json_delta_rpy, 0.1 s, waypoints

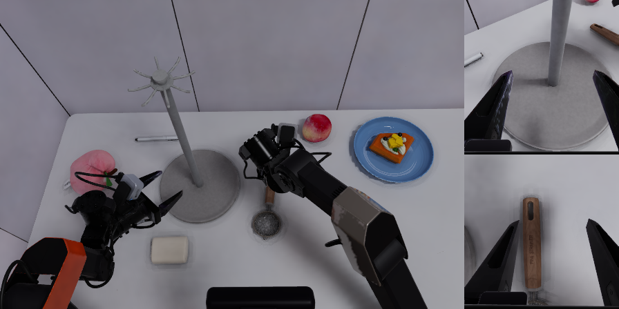R 423 -59 78, 59 -8 -81, -16 -99 -3, 58. L 360 211 111, 72 -65 -25, -67 -74 2, 74. Camera -4 -5 883, 49 8 -87, 2 -100 -8

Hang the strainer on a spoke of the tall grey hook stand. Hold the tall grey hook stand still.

{"right": {"position": {"x": -0.2, "y": 8.3, "z": -9.5}, "rotation": {"roll": 0.5, "pitch": -0.6, "yaw": 0.8}, "grip": 0.62}, "left": {"position": {"x": 1.3, "y": -1.3, "z": 7.4}, "rotation": {"roll": 0.2, "pitch": -1.6, "yaw": -0.5}, "grip": 0.80}}
